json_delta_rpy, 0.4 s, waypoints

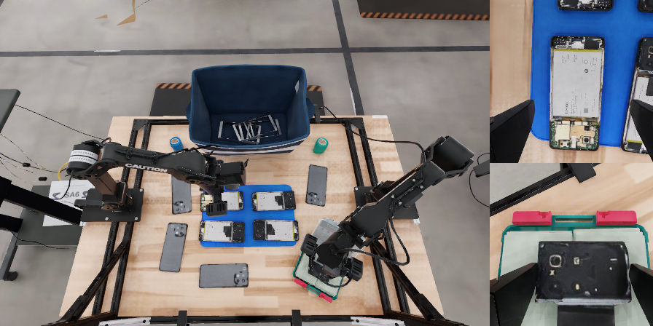R -228 -223 81, -48 25 -84, 49 87 -2, 66. L 8 89 115, 4 -22 -97, -100 -7 -2, 69. Camera -254 8 928, 42 1 -91, 0 -100 -1

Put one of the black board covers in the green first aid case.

{"right": {"position": {"x": -5.4, "y": -6.7, "z": 1.1}, "rotation": {"roll": -0.2, "pitch": -0.1, "yaw": 1.2}, "grip": 0.75}, "left": {"position": {"x": 5.5, "y": 3.7, "z": -44.4}, "rotation": {"roll": 2.9, "pitch": 2.0, "yaw": -1.6}}}
